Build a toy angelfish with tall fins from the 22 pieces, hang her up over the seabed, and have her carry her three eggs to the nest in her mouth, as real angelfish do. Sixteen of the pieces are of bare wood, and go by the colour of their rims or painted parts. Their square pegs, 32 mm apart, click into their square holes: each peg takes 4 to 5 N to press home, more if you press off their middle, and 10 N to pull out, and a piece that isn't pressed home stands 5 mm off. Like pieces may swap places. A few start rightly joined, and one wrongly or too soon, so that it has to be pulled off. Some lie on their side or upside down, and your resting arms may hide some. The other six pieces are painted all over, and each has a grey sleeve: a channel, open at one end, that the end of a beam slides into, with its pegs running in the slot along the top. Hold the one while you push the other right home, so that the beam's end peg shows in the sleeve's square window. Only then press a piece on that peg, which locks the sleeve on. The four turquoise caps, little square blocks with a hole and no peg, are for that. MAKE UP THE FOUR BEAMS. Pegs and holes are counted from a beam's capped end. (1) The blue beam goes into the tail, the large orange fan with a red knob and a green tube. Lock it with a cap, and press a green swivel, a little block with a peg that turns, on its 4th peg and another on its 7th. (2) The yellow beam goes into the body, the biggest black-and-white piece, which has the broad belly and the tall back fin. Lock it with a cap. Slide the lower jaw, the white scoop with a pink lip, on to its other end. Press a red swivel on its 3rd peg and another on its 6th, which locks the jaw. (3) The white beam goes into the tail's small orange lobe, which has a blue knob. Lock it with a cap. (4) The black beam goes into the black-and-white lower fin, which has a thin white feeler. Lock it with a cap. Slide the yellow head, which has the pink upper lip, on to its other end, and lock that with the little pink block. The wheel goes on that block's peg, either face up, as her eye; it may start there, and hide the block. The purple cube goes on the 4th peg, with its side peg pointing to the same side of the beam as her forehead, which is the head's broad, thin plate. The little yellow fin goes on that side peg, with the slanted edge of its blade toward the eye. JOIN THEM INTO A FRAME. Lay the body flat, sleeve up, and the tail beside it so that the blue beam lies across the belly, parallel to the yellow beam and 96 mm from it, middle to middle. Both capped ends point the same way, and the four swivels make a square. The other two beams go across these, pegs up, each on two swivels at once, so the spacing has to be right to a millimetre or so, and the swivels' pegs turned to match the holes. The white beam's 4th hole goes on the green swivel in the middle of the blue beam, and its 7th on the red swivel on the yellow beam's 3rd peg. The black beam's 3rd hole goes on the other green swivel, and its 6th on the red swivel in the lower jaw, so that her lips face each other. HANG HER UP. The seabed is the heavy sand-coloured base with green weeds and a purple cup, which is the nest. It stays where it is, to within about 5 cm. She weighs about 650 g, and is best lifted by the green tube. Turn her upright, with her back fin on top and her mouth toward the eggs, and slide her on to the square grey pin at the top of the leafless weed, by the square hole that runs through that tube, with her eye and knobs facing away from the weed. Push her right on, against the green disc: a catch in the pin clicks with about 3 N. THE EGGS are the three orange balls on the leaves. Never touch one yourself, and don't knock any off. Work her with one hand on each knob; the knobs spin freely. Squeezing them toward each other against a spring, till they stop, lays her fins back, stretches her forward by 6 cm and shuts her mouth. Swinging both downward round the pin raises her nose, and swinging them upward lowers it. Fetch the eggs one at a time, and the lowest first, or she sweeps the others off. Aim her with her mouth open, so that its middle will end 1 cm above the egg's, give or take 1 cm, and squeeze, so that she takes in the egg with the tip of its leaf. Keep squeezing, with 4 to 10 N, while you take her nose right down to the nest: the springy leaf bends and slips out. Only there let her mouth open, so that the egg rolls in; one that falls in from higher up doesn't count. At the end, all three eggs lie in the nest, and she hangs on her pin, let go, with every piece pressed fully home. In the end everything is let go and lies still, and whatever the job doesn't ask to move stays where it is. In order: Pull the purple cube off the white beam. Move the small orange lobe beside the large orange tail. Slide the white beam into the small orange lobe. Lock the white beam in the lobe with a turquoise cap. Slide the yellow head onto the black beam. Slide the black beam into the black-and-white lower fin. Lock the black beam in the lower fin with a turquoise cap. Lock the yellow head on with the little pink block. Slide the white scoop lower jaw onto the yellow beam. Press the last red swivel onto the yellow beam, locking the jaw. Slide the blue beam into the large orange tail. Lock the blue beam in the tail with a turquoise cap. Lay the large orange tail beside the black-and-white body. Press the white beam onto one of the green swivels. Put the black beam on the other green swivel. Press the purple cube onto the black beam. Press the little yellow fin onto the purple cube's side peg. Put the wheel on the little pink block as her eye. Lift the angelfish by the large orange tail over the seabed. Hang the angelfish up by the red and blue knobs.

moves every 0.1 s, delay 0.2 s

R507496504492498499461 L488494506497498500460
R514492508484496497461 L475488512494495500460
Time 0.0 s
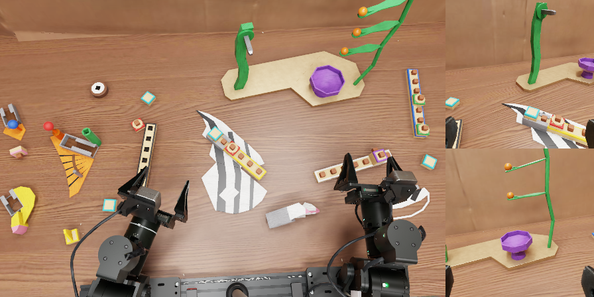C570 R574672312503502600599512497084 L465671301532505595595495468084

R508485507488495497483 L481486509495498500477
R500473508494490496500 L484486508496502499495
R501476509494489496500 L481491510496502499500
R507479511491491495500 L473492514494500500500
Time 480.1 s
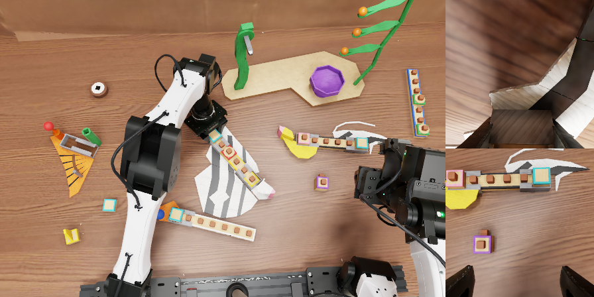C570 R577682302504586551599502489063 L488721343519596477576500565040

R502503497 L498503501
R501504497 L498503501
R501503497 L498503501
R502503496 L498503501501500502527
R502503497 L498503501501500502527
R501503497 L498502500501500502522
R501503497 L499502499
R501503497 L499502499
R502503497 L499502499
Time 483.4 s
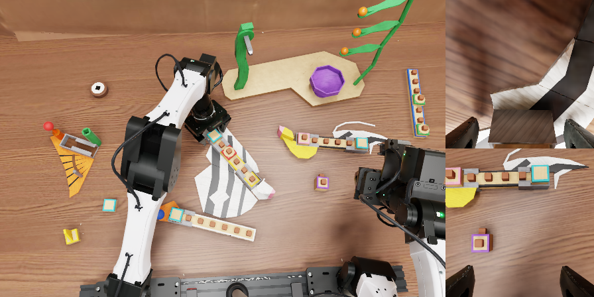C570 R578682301504586550599501489063 L488720342516596477577502564063

L481430514510500501493
R501501499 L468437516512500502500
L460446520514500501500
L451456518513500502500
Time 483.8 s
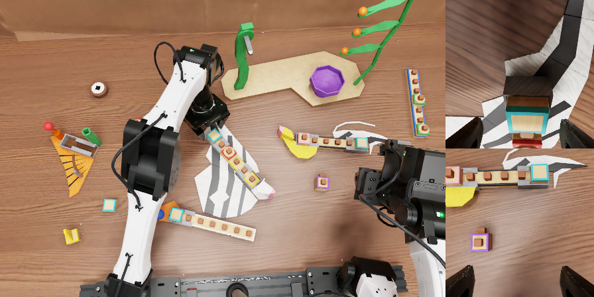C570 R578682301505586550599501489063 L486709343513597478579503562057

L448467514510500503500
L449474510509501503500
L450478509509501503500
L464477508508501502500
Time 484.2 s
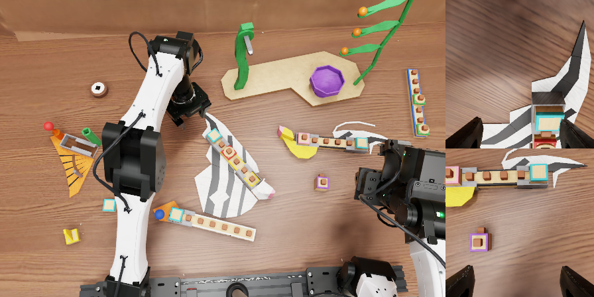C570 R578682301505586550599501489063 L471705347509598484579503561057

L463475508509501502500
L461475509509501502500
L453476510510501502500
L461475509509500502500
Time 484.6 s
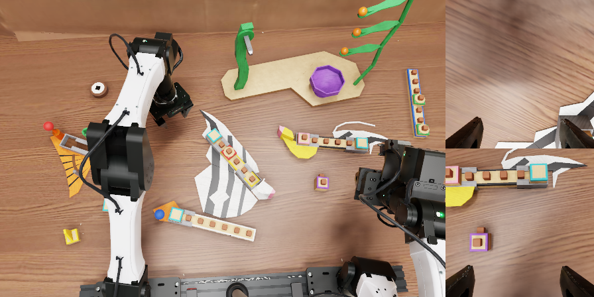C570 R578682301505586550599501489063 L460706348506599486580503560057

L461476507509500502500
L461477508509501503500
L457477509509501503500
L464476507508500503500
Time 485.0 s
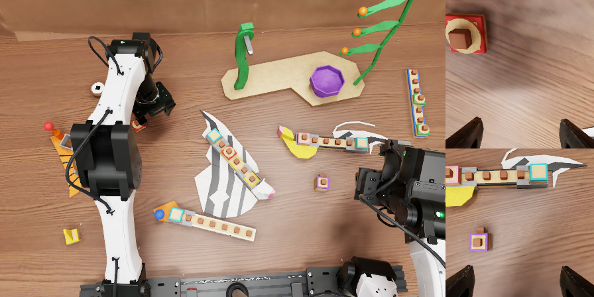C570 R578682301505586550599501489063 L447708351503600490581503559057

L469482506509500503500
L475486506509501502500
L476487504508500502500
L480481504507499502500
